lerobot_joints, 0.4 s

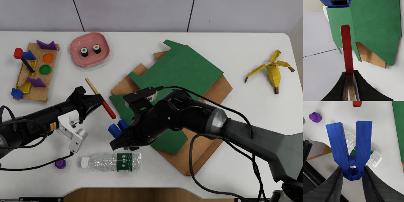R joints 56 98 -70 20 50 15, 173 48 169, -8 43 -90, 48 -78 -41, 27. L joints 0 84 -24 73 -47 54, 292 141 160, 54 -71 -44, -26 35 -90, 9. Camera -5 2 856, 39 -1 -92, 0 -100 1
{"right_j1.pos": 56.0, "right_j2.pos": 97.6, "right_j3.pos": -69.9, "right_j4.pos": 20.3, "right_j5.pos": 49.7, "right_j6.pos": 14.6, "right_grip.pos": 25, "left_j1.pos": -0.3, "left_j2.pos": 83.5, "left_j3.pos": -23.7, "left_j4.pos": 73.2, "left_j5.pos": -46.8, "left_j6.pos": 54.4, "left_grip.pos": 8}

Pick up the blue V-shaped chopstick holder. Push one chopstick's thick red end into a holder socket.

{"right_j1.pos": 56.1, "right_j2.pos": 97.1, "right_j3.pos": -70.1, "right_j4.pos": 20.8, "right_j5.pos": 49.5, "right_j6.pos": 13.7, "right_grip.pos": 0, "left_j1.pos": 0.0, "left_j2.pos": 84.8, "left_j3.pos": -26.2, "left_j4.pos": 76.3, "left_j5.pos": -49.3, "left_j6.pos": 53.5, "left_grip.pos": 0}
